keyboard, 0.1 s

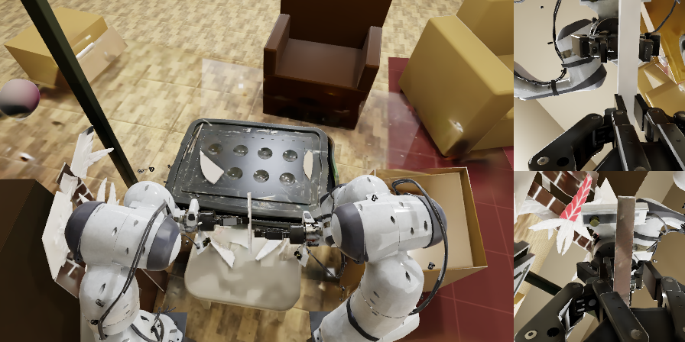R -6 1002 404, -100 0 1, 0 -88 -48, 42. L -46 979 447, 100 -1 1, 0 87 49, 15. Camera 1177, -1 83 56, 100 1 0

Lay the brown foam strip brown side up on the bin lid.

R> a4 x1 L> x15
